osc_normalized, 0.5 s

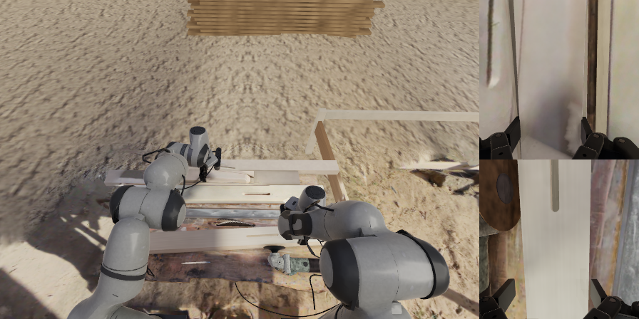R 400 -291 66, 0 0 -100, 100 7 0, 88. L 722 168 46, 0 0 -100, -100 0 0, 70. Camera -53 -33 1150, 63 1 -78, 3 -100 1

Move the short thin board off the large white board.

[0.000, 0.000, 0.000, 0.000, 0.000, 0.000, -1.00, -0.009, -0.002, 0.178, -0.001, -0.003, -0.003, 0.34]
